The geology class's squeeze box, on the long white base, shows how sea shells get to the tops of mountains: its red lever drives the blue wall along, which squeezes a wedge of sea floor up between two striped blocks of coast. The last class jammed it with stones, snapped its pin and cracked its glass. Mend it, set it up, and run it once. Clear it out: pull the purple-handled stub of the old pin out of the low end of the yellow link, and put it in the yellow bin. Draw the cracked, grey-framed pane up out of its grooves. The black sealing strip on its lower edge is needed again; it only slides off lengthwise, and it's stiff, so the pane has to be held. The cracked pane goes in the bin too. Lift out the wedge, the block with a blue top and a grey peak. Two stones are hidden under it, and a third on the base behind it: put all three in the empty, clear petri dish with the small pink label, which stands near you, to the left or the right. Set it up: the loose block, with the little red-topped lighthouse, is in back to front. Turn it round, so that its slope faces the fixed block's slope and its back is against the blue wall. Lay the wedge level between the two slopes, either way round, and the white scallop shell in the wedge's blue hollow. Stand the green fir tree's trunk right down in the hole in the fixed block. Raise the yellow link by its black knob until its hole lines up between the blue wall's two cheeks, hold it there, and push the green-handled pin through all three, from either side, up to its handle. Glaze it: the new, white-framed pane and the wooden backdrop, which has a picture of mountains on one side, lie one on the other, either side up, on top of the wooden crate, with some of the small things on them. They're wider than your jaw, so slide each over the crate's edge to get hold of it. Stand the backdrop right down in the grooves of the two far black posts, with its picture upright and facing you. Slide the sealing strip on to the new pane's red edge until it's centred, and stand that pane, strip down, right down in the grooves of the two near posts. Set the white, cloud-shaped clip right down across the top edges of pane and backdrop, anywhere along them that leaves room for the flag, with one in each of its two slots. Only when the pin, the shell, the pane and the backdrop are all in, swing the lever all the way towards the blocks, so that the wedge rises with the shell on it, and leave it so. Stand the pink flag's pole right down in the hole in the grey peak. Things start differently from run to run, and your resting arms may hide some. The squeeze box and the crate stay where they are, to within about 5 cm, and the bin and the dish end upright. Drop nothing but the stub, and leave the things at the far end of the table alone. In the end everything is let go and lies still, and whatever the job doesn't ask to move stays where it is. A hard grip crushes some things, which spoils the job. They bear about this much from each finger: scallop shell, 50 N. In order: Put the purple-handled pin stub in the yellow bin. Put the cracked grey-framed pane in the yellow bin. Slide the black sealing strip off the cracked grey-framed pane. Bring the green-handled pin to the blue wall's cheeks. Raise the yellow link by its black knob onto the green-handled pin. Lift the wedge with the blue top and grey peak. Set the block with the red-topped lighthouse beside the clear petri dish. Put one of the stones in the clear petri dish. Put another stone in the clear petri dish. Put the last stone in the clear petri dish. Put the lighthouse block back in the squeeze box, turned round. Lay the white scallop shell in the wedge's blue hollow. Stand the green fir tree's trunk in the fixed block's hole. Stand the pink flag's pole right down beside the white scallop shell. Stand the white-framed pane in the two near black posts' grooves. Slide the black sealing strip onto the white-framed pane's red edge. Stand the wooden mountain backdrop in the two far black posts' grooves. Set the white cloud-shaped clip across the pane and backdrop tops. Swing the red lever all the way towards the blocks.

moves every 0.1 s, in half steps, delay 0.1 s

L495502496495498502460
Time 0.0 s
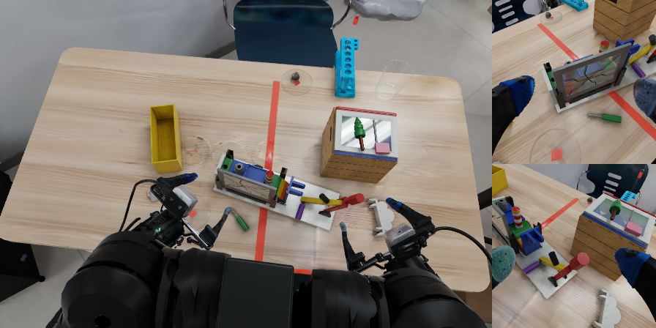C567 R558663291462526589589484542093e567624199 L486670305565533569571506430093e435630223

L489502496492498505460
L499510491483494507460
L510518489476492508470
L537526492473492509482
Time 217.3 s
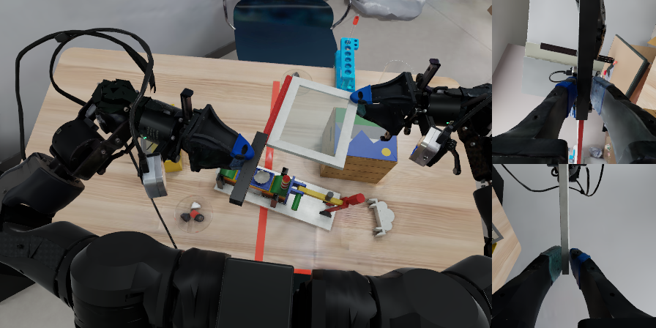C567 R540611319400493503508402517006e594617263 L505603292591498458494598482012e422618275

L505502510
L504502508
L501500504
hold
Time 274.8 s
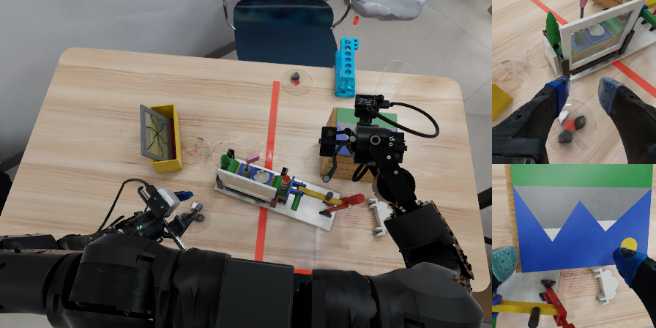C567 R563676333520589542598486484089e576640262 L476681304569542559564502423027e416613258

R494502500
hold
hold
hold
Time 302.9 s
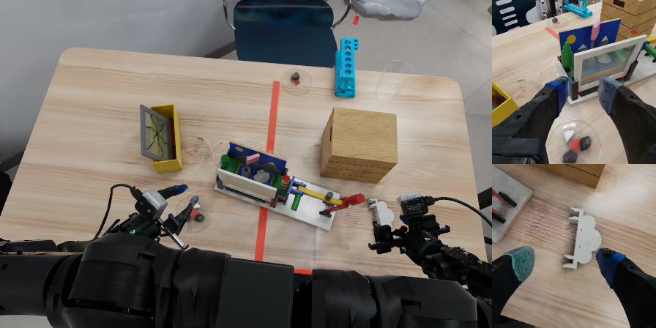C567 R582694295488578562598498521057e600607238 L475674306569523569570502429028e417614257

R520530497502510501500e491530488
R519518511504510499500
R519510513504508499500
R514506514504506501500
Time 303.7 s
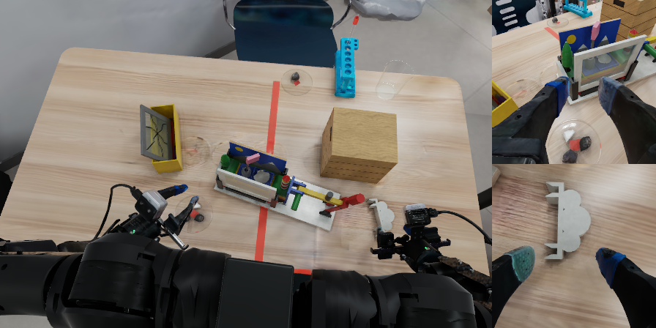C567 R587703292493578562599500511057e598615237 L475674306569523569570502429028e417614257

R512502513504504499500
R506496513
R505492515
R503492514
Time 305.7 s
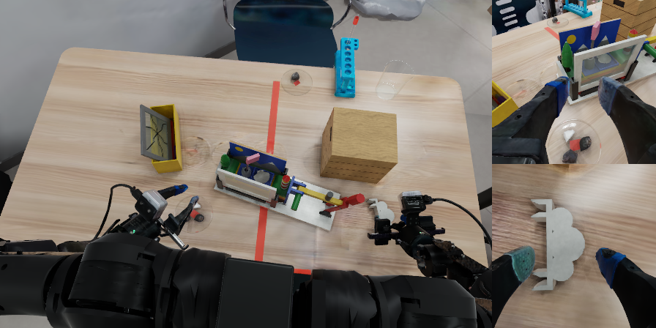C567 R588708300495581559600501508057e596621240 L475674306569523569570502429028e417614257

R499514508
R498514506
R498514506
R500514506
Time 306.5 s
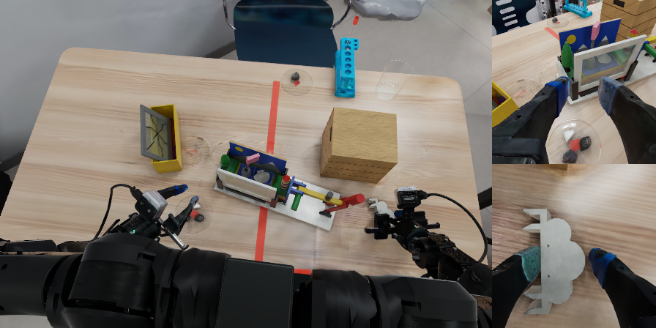C567 R588712303495581559600501508041e594626242 L475674306569523569570502429028e417614257

R498504495496498499463
R498504495498498499463
R499502496499498497463
hold
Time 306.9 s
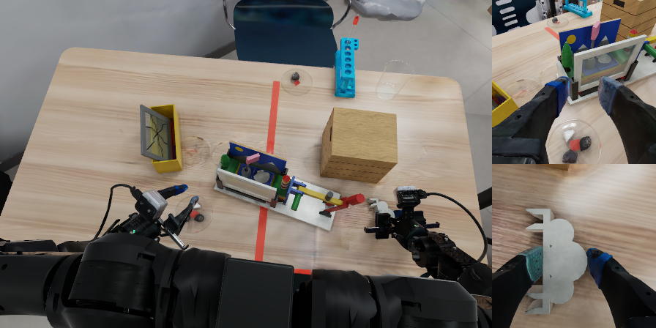C567 R588712303495581558600501508038e594626242 L475674306569523569570502429028e417614257

hold
hold
hold
R501490498 L511490504497502503510
R503476497 L525480507494504506510
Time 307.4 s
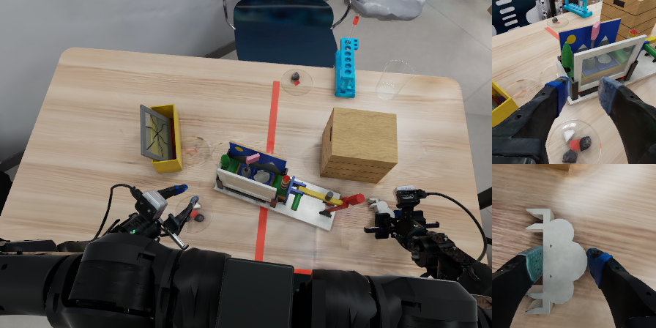C567 R587712303495581558600500509038e594625242 L475674306569524569570501429030e416614257

R514456503505498498490 L548458513488508510506
R524442511512494496490 L565444519484510514500
R536440519520488490490 L582430521484512515500
R545438529528484489490 L589428519481514517500
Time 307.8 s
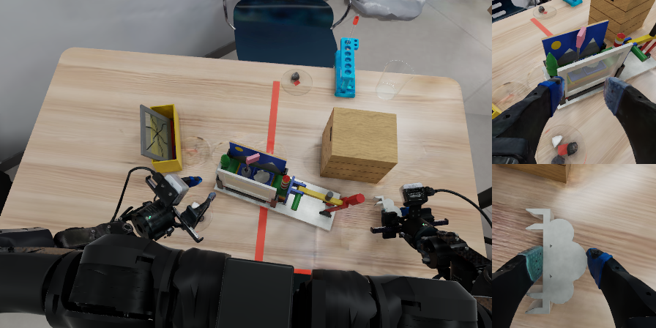C567 R590704303494579561599497513038e597620241 L485668307569539561566498425038e416610259

R545446529527486491490 L580428519485514512500
R546454525523488489490 L571436515488512509500
R544456525523488489490 L566446511488510509500
R548446532528486489490 L575436517485512512500
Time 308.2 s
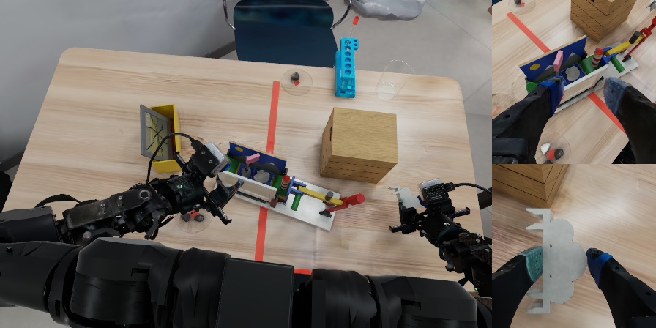C567 R597695307491569572596488523038e598615240 L499658310568556548560495421038e418614265

R555438537533484486490 L584428522484514515500
R546434538533482484490 L587422525487514512500
R532436535531482484490 L581432523484512514500e604528617
R507438532531480484490 L556450520490508511500e581502587
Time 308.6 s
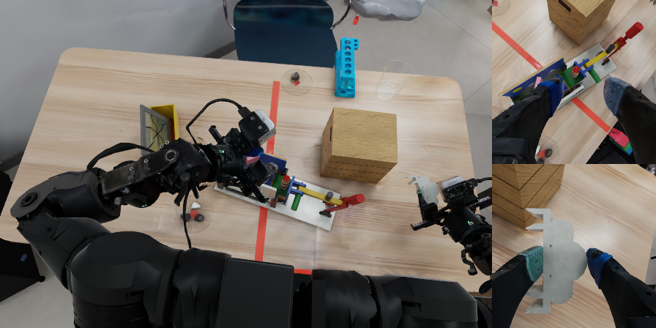C567 R604685312486554583591474533038e599614240 L515647312564570532554489416038e431626281

R495438532530480483490 L541462515494506506500
R486438533530478483490 L514486509496500505500
R483436534531476484490 L507494505
R477442528530476483490
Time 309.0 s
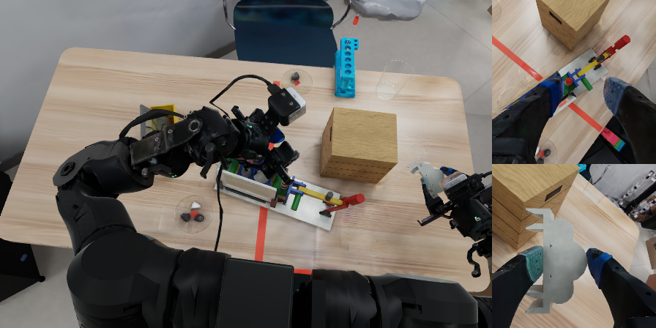C567 R601676317476541588580457542038e599613240 L522641315562574527551488415038e442626293

R472446524530478483490 Le494486506
R455454513526476486490 Le492484505
R440462508526474486490 L496498505
R432466505526472488490e498506493
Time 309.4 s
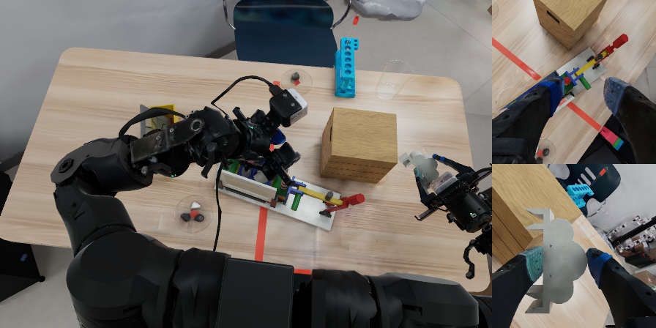C567 R593668319464529589566440546038e599612241 L523641314562574526551487415038e442624293

R431470503523474489490
R456474505518486496490
R452474504517482493490
R441470504524476487490
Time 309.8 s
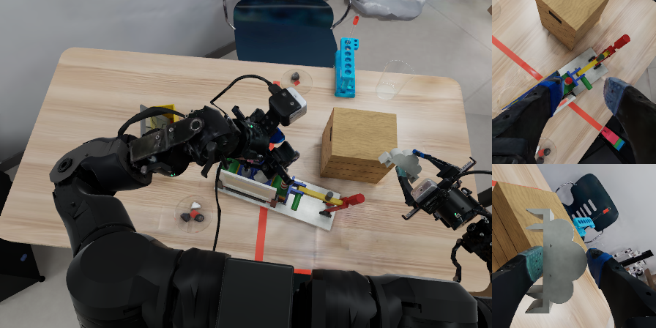C567 R582664319452522585553430547038e599613240 L522641315562574526551488415038e441624293

R457476506517484493490
R455474507517484495490
R441470504521478489490
R457476506517484493490
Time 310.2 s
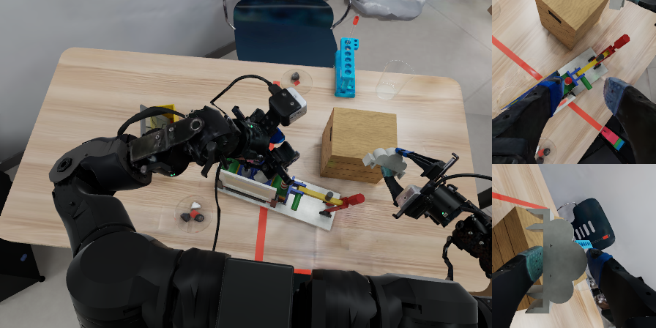C567 R572661319441516579540421546038e599614241 L522641315562574526551488415038e441624293

R458478504517484493490
R444476503521478489490
R456478503515484495490
R456478505515484495490
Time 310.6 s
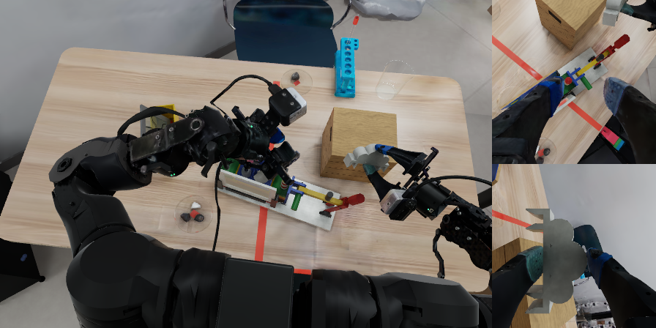C567 R561657318431511571528413541038e599615242 L522641315562574526551487415038e441624293

R442476502521478489490
R454476503517484495490
R455480501515484495490
R441480500519478488490
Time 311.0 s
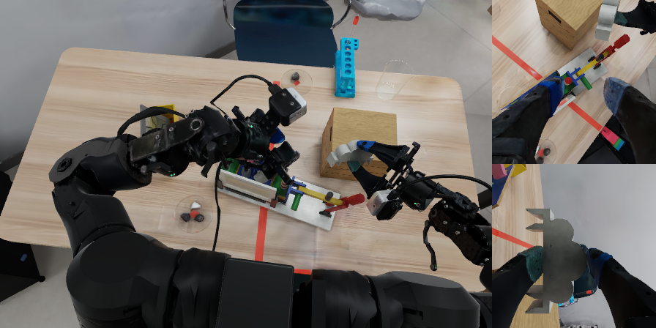C567 R552654318423509563518408534038e598617244 L522641315562574526551487415038e441624293

R453480500515484495490
R456482499513484494490e492518505
R449486499514482490490e490520509
R456474505517486495490
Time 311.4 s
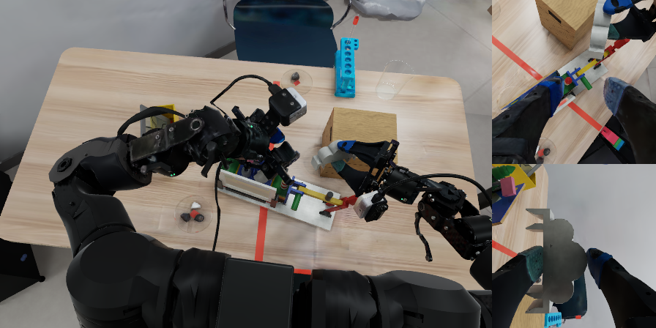C567 R542653317416510553506404527038e597619245 L522641315562574526551487415038e441624293

R468476507515488495490
R470480506512488496490
R471480504511490498490
R478486503508492496490
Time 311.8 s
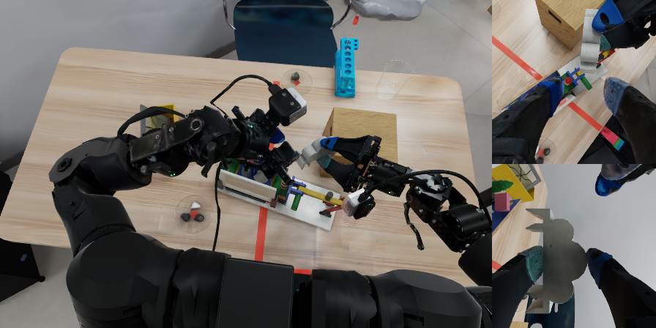C567 R535650317411509545500402519038e596621248 L522641315562574526551487415038e441624293

R482490502505494498490
R486490503504496499490
R487492502504496499490
R487492502505496498490
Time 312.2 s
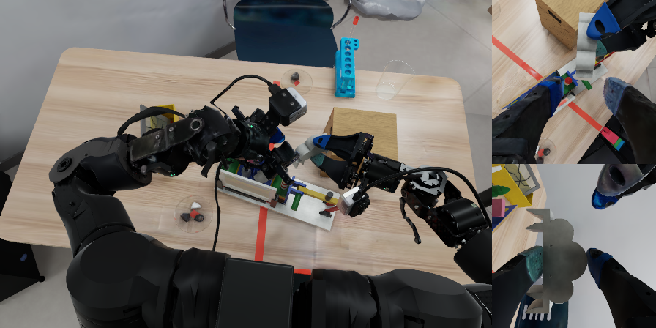C567 R532648317410509542497401515038e595622249 L522641315562574526551487415038e441624293

R485492501505494498490
R485492501504494499490
R491496501
hold
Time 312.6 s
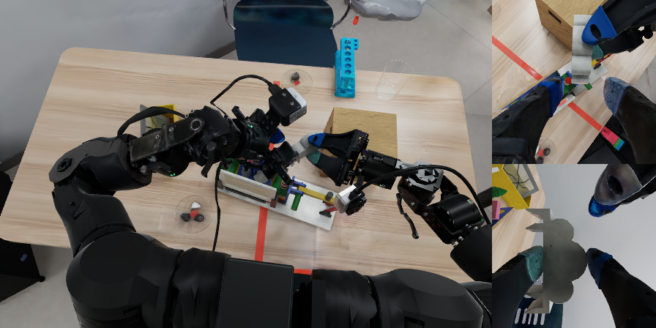C567 R530647318409509540495401512038e595623250 L522641315562574526551487415038e441624293

hold
hold
L508508503
L514516507502502501500
L520524509
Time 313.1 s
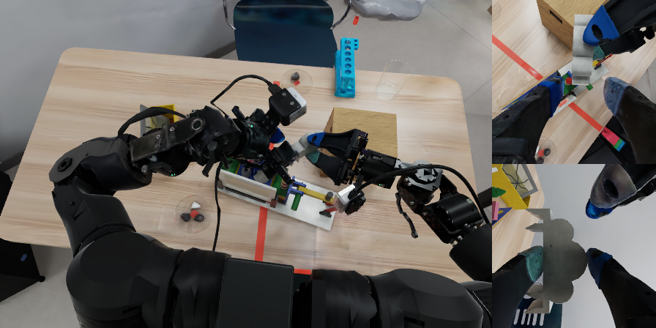C567 R529647318409509540495401512038e595623250 L523642316561574527552488415038e442624293

L523522506
L519522505
L516518504499504502500
L513514500
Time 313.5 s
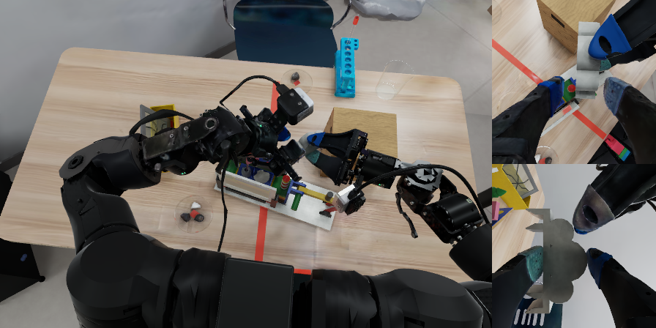C567 R529647318409509540495401512038e594623250 L526645318561574528552489415038e444625294

L509508499
L511506500
L513510500
L513512500
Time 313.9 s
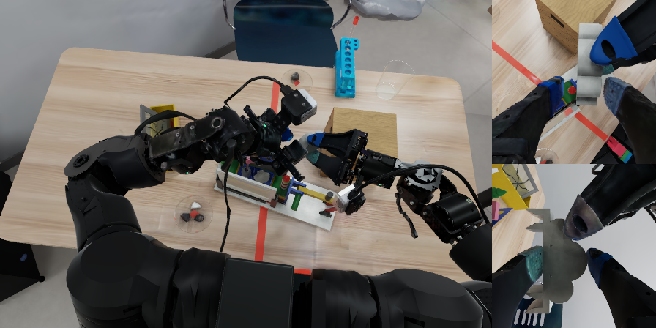C567 R529647318409509540495401512038e594623250 L527647319560575527551489415038e446626295

L511512500
L509506499500502500462
L506502496500502500462
L500502500502500501478
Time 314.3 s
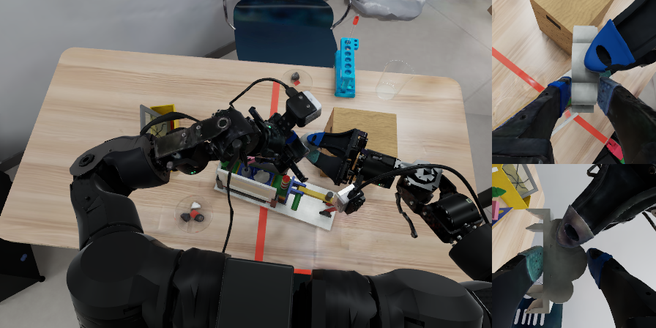C567 R529647318409509540495401512038e594623251 L529648319561575526550489414023e447626295

L499502502502500501479
L502502501502500501479
L502502501502500501479
hold
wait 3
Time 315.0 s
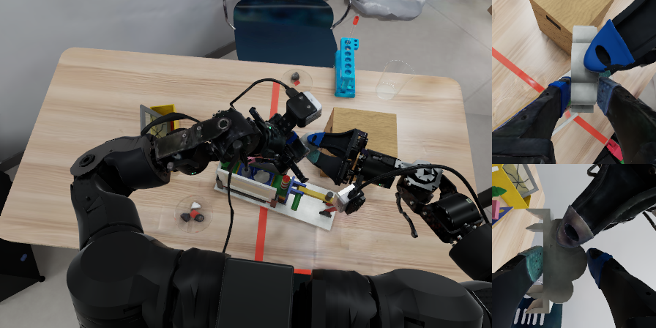C567 R529647318409510540495401512038e594623251 L529649319561575526550489414022e447627295

R499498497500500500514
R499498497500500500513
R496498499500500500511
R504502506 L503498492
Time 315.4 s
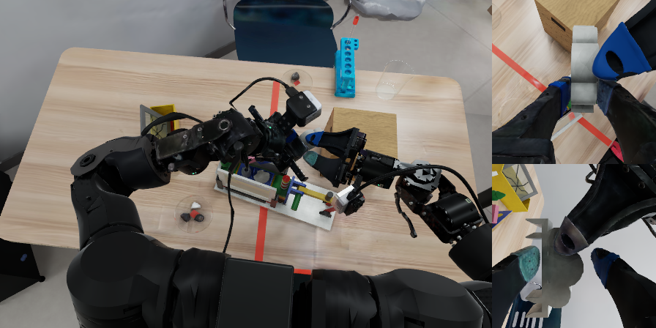C567 R528647317408509538495401511049e594623251 L529649320560574529551492414022e447627295

R503502503 L502498494
R503502503 L501498496
hold
R516498497
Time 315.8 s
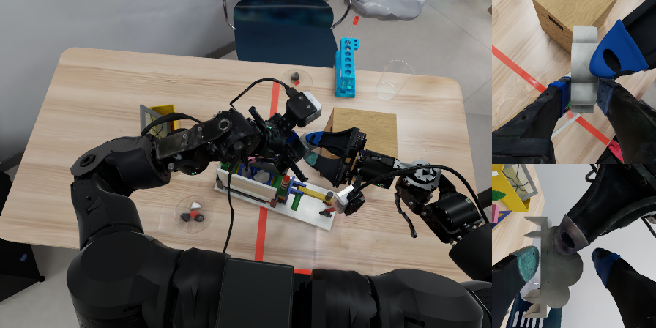C567 R529647317408509539495401511049e595623250 L529649319561575527551490414022e447627295

R526498492
R534498489
R534494489
R531496492
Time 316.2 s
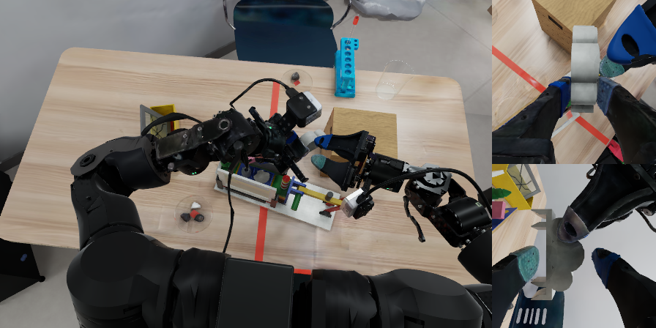C567 R533647315408510539494401513049e596621248 L529649319561575527551490414022e447627295

R525494494
R520492497
R514492503
R514490503
